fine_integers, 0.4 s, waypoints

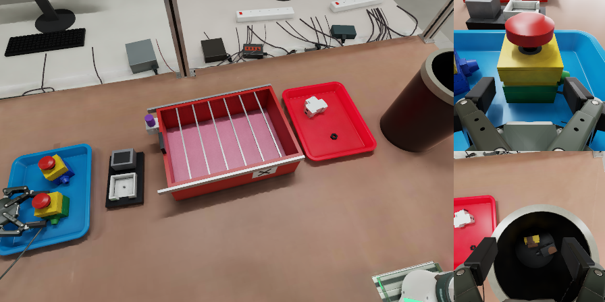R 543 -770 359, 50 -6 -86, -11 -99 0, 82. L 477 500 28, 2 -90 -43, -100 -2 0, 83. Camera 143 -7 790, 47 -10 -88, -22 -98 -1
54337,-76992,35872,30012,-1708,8079,8219,47694,49982,2771,15410,-15179,9773,8260

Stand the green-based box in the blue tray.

54330,-77005,35883,30026,-1689,8058,8260,47649,50108,3237,15339,-15197,9819,8260
